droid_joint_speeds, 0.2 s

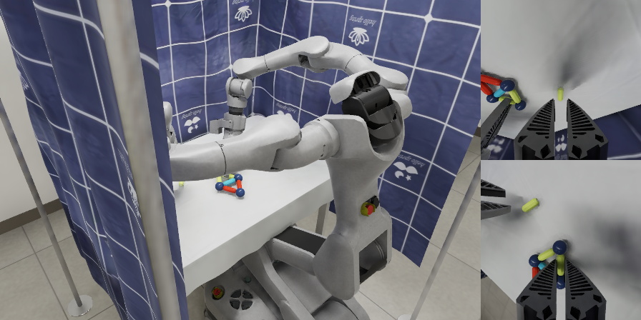R joints 33 -15 -121 -69 162 -62 -27, 458 47 27, -14 28 -95, 41 -86 -31, 18. L joints -33 78 108 -117 92 -55 4, 534 220 68, 36 -34 -87, 66 75 -2, 29. Camera -465 763 889, 63 -53 -56, -65 -76 0

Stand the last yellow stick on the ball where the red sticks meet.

[0.01, 0.01, -0.02, 0.00, 0.01, 0.00, 0.01, 0.88, 0.00, -0.01, 0.00, 0.00, 0.10, 0.00, 0.08, 0.74]
